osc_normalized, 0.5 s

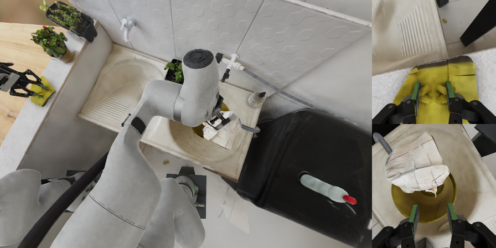R 375 -418 298, -17 -20 -96, -64 76 -5, 50. L 488 408 237, -19 -38 -91, -87 49 -3, 43. Camera 232 -336 929, 16 3 -99, 4 -100 -2

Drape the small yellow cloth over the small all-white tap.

[0.000, 0.000, 0.000, 0.000, 0.000, 0.000, -0.10, 0.036, -0.215, 0.393, -0.010, 0.022, 0.265, 1.00]
